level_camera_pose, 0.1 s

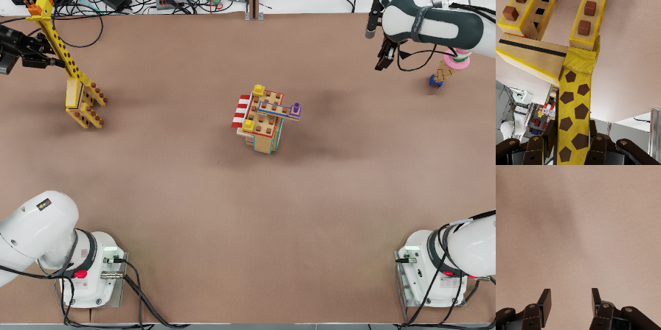R 417 835 669, -1 100 0, 29 0 96, 50. L -598 808 665, 88 47 -9, -2 23 97, 40. Camera 1038, -1 94 35, 100 1 0
R604709417499600500529500596050 L351702416588547491498523597040

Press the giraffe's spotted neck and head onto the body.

R607710418503600499529500596062 L351703416587548490498523597000
